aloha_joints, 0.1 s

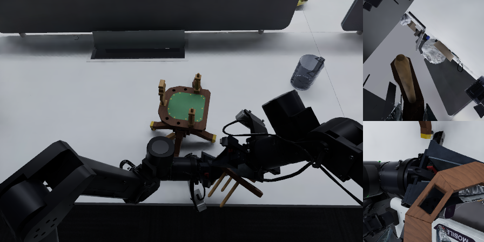R joints 32 71 61 -49 -31 46, 220 -74 188, 10 66 -74, -11 -74 -67, 40. L joints -45 112 44 57 43 146, 250 -101 104, 4 -99 -15, 71 13 -69, 19. Camera 4 4 707, 54 2 -84, -1 -100 -3
[-0.784, 1.954, 0.762, 0.987, 0.754, 2.550, 0.22, 0.551, 1.239, 1.070, -0.855, -0.536, 0.803, 0.45]

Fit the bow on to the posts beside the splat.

[-0.784, 1.954, 0.762, 0.988, 0.754, 2.550, 0.00, 0.554, 1.241, 1.062, -0.845, -0.524, 0.811, 0.46]
